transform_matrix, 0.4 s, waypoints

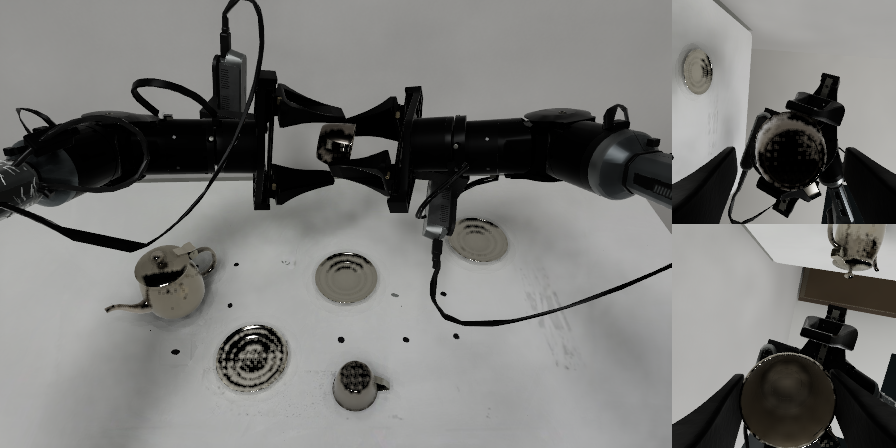R 489 -15 233, 26 94 -21, -95 21 -22, 56. L 483 7 240, 18 -97 -18, 9 -17 98, 76. Camera 86 -3 538, 68 0 -73, -2 -100 -2
right matrix: 0.163 -0.953 0.256 0.489 -0.253 0.211 0.944 -0.015 -0.954 -0.219 -0.207 0.233; gripper: 0.056
left matrix: 0.980 0.092 0.179 0.483 0.192 -0.166 -0.967 0.007 -0.059 0.982 -0.180 0.240; gripper: 0.076

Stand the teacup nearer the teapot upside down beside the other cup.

right matrix: 0.162 -0.953 0.257 0.489 -0.253 0.211 0.944 -0.015 -0.954 -0.218 -0.207 0.233; gripper: 0.038
left matrix: 0.976 0.102 0.194 0.486 0.209 -0.168 -0.963 -0.002 -0.065 0.981 -0.185 0.238; gripper: 0.074
